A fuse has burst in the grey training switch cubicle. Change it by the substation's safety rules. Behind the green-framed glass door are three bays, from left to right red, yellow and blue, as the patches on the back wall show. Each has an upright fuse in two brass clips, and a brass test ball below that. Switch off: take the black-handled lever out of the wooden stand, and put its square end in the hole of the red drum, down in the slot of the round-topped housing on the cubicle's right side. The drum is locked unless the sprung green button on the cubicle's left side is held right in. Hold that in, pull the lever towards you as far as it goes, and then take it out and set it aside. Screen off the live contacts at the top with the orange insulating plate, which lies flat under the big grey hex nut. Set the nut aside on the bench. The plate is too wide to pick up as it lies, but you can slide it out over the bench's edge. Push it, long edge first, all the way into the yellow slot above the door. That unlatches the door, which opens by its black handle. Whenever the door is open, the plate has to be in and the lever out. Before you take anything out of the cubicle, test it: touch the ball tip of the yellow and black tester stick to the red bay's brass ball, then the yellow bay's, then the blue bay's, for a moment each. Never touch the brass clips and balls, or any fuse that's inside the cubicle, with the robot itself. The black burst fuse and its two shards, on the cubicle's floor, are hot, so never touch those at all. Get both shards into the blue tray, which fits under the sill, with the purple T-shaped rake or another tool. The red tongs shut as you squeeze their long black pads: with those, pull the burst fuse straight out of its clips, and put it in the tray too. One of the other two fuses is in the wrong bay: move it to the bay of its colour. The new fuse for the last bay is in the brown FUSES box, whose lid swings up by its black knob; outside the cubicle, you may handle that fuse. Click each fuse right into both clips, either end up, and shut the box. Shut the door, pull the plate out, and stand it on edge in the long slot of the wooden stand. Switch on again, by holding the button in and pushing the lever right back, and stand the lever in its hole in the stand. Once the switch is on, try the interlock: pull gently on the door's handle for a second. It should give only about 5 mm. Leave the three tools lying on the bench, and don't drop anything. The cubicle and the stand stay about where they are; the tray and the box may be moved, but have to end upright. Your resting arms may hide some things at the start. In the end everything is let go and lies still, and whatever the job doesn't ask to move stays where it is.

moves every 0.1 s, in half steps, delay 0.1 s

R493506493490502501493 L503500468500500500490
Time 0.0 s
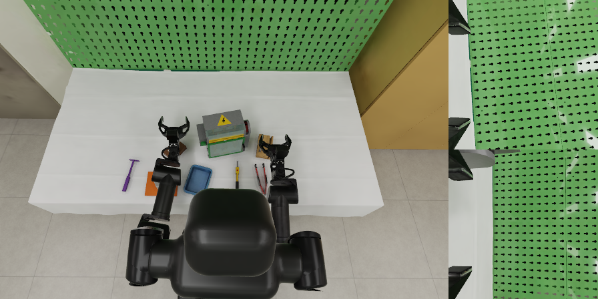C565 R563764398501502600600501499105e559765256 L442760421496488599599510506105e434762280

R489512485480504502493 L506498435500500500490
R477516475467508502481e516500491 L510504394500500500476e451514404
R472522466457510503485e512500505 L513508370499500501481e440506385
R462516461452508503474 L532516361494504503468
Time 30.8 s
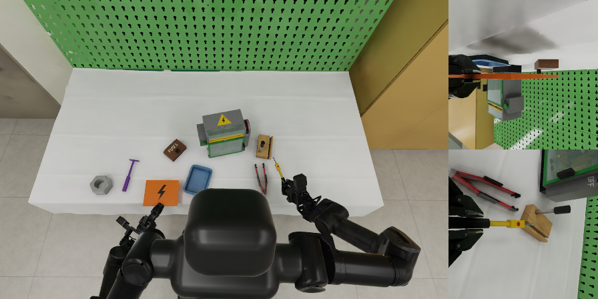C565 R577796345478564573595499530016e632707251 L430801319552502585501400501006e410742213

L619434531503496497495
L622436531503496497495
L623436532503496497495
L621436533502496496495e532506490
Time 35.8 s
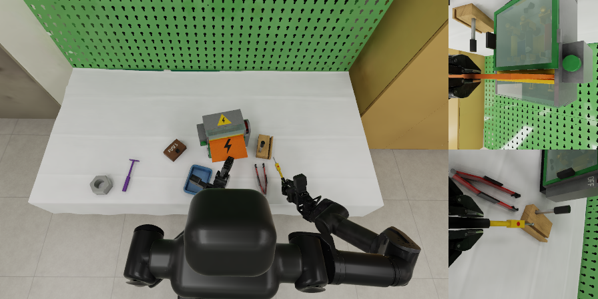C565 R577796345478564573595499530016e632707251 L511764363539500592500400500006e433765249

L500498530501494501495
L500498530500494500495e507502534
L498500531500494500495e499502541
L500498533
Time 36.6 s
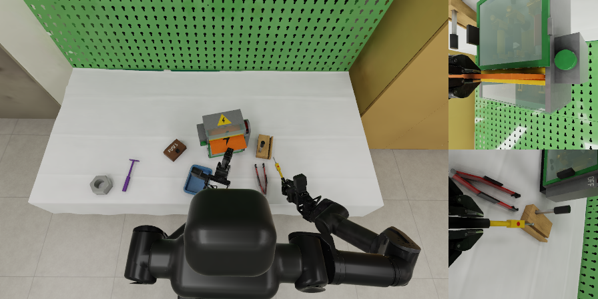C565 R577796345478564573595499530016e632707251 L510764374533500594500400500006e436766259

L494498535
L494498535
L493498528
L493498522
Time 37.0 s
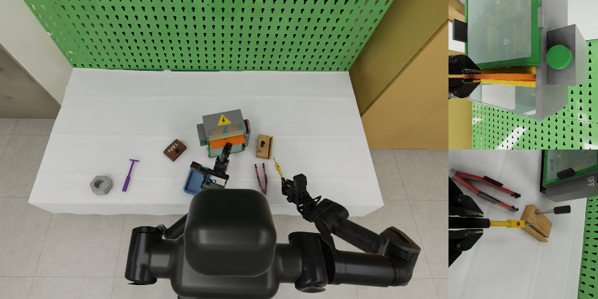C565 R577796345478564573595499530016e632707251 L509764381533500594500400499006e435765266

L495500512e490496522
L498500507e491496516
L498498504
L497498503
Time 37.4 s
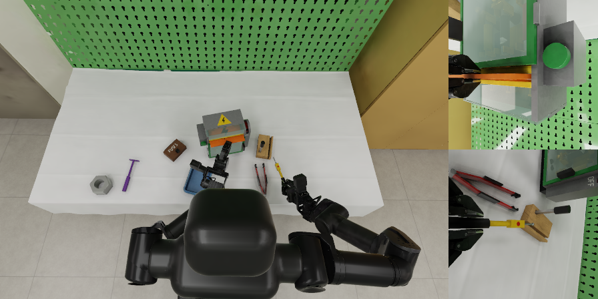C565 R577796345478564573595499530016e632707251 L509764383533500594500400499006e434764268

L497498503
L497498503
L497498503
L497500503
L497498503500500500527
L497498503500500500527
L497500503500500500521
L500504500497500500506
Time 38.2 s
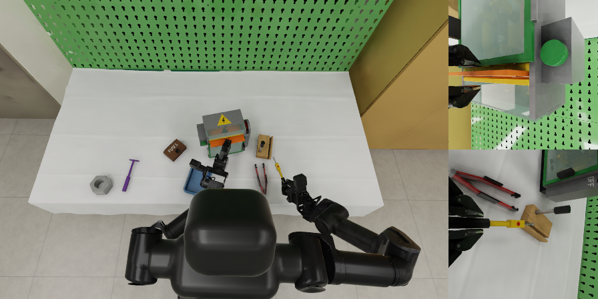C565 R577796345478564573595499530016e632707251 L508763383533499594500400499028e433764269

hold
hold
hold
L492500473
L482500444
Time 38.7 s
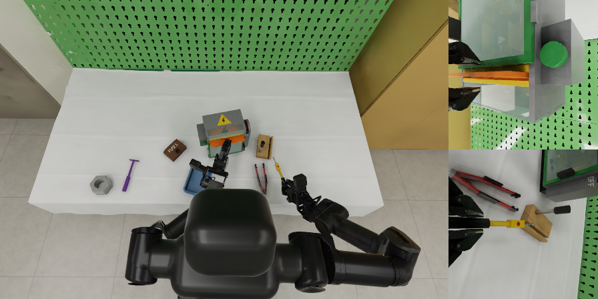C565 R577796345478564573595499530016e632707251 L508763382533500594500400499032e433764268

L487516434499500517500
L499526436497500532500
L522532467494500551500
L539536495495500566500
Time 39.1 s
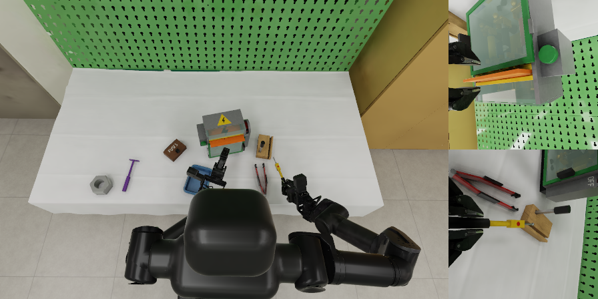C565 R577796345478564573595499530016e632707251 L506766372532506595517402501032e429764264

L549534513499500574500
L552532516499502576500
L553532517499502579500
L550526520499500579500
